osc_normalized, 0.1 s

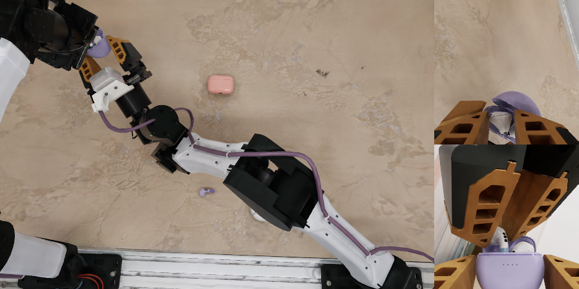R 389 240 211, 72 55 43, 40 -83 38, 49. L 387 262 235, 47 3 -88, 80 -44 41, 15. Camera 18 16 802, 31 0 -95, 4 -100 1

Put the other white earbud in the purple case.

[0.000, -0.001, -0.003, 0.000, 0.000, 0.000, 0.10, -0.001, 0.000, -0.003, 0.000, 0.000, 0.000, 0.75]
